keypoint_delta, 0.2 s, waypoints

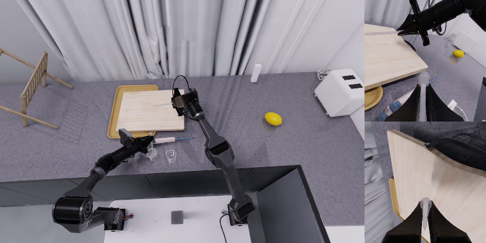R -58 852 635, -37 78 51, 16 60 -79, 6. L -163 833 415, 75 21 63, 65 -43 -63, 7. Camera 950, -1 86 52, 100 1 0

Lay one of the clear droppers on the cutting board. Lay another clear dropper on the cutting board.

R499507506511499508503493515 L500500500496503503503498497
